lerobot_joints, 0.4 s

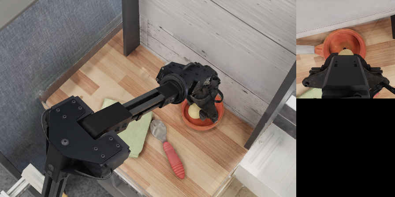R joints -4 23 9 -1 49 9, 374 -27 47, 14 -3 -99, -21 -98 0, 30. Camera 41 -188 837, 32 29 -90, 66 -75 0
{"j1.pos": -4.0, "j2.pos": 22.8, "j3.pos": 9.1, "j4.pos": -0.8, "j5.pos": 48.5, "j6.pos": 8.8, "grip.pos": 53}

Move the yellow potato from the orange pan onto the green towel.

{"j1.pos": -0.1, "j2.pos": 14.3, "j3.pos": 15.1, "j4.pos": -0.7, "j5.pos": 51.9, "j6.pos": 12.4, "grip.pos": 32}
